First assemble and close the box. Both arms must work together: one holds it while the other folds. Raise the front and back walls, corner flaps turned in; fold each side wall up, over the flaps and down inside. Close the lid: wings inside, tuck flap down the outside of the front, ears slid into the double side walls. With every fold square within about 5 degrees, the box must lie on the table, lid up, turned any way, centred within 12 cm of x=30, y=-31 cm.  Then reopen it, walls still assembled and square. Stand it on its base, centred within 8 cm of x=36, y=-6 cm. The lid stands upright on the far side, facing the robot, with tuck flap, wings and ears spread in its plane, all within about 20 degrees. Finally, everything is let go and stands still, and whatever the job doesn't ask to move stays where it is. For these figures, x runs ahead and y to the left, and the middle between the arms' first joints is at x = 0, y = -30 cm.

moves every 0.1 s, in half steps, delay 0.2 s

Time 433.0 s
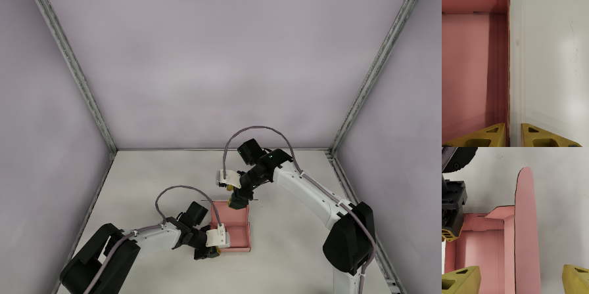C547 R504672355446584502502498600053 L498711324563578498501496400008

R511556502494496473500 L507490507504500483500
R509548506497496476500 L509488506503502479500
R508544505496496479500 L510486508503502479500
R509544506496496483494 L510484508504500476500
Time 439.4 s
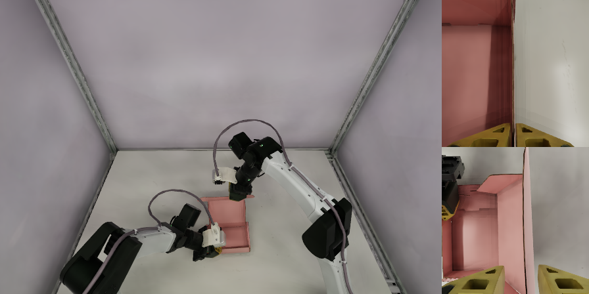C547 R506671356463593499501501600020 L499710324576565496502492400001

R516492492 L499506503502500506499
R513492491 L499506503502500506499
R511494495 L499506503500500507499
R508496497 L499506503502500506499
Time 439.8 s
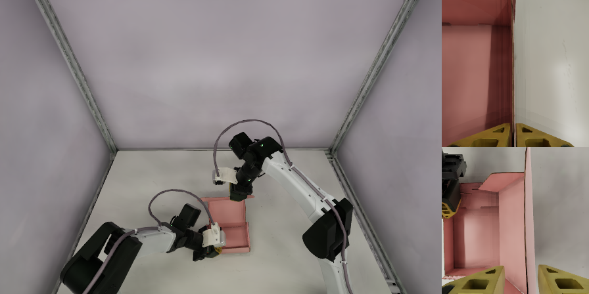C547 R507670356463593498500502600020 L499711324575566496502492400001

R506500501 L500506504
R506502501 L500506504
R504502502 L500506504
R504502502 L500506504
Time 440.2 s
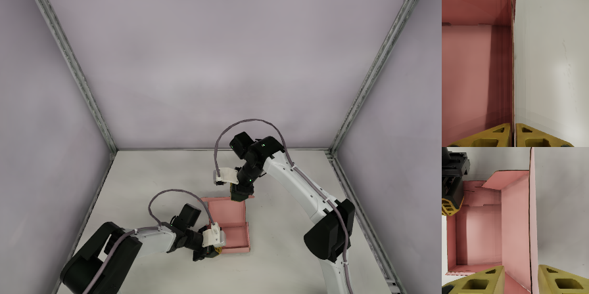C547 R508669355463593498499501600020 L499711324575566496502492400001

R504502502 L499506503
R504502502 L500504504
R504502502 L499504503
R504502502 L499504503
R504502502 L499504503
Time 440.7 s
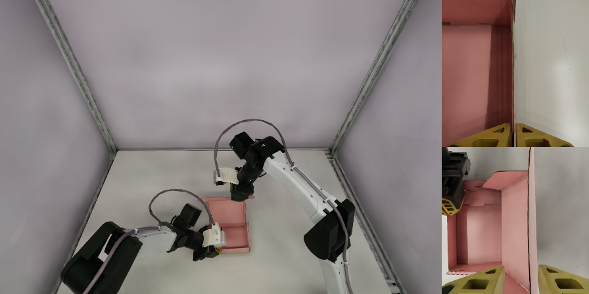C547 R508669355464593498499501600020 L499711324575567496502492400001

R504502502 L499504503
R504500502 L499504503
R502500503 L499504503
R502500503 L499504503
R502500503 L499504503
R502500503 L498504501
R502500503 L498504501
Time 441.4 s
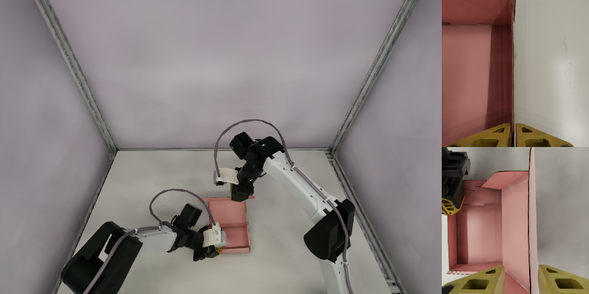C547 R508669355464593498499502600020 L499711324574567496502492400001

R502500503 L498504501
R502500503 L498504501
R512500485 L498502501501498502514
R519500466 L498502501501500502510
R525498453 L498500501500498500507
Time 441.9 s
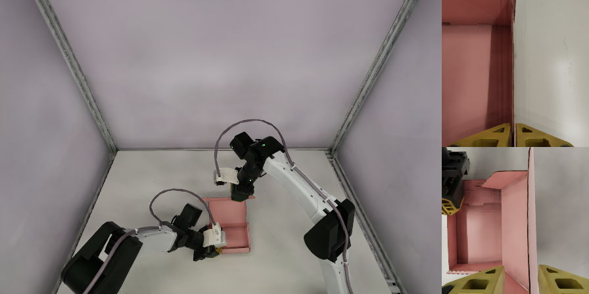C547 R508670354464593498499502600020 L499711324574567496502492400003

R518488458506500506500 L498496501
R504488481509502506500 L498486501
R490494499508502505500 L500478500
R481502512505500504500 L496456500
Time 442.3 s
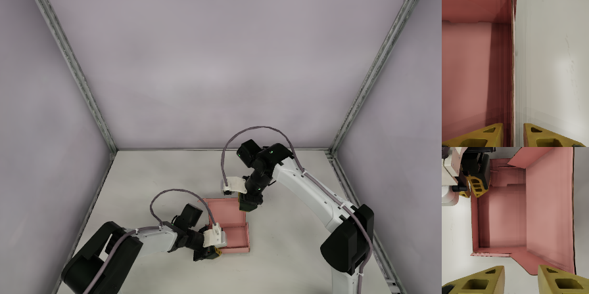C547 R514670346467594494500506600020 L499711324573568496502493400012

R483508511 L494434502
R485508510 L491422504501484497500
R485508510 L489418509502468496500
R493512485502502506500 L486428511502454496506
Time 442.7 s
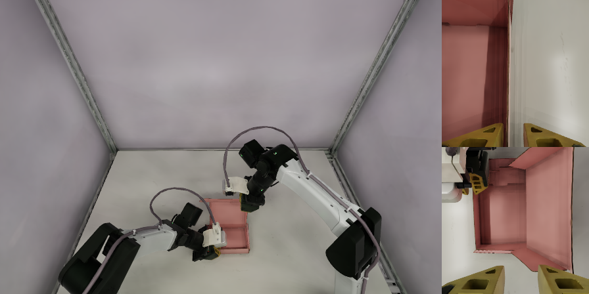C547 R515668345466594497500503600020 L497709323571570495503490401012

R503518460499502510500 L483444511499446498506
R508522442500502514500 L483462506496442500506
R502512447501502521500 L486464516496440498500
R487516458502502525500 L488466522498438497505
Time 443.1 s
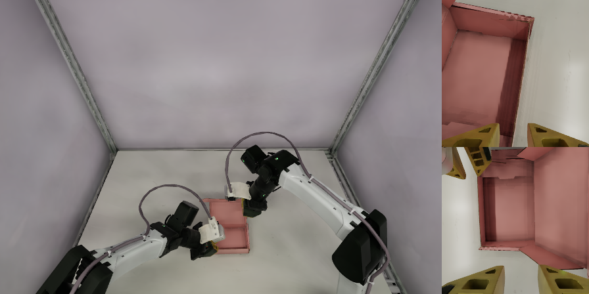C547 R519672340467594495500505600020 L495701324569572510522493403017

R479526464500502526500 L490466528501436494500
R475536468499502524500 L492468531504436495506
R473538472497502525500 L493468533506434494500
R467536478498502527504 L493468538509434492505
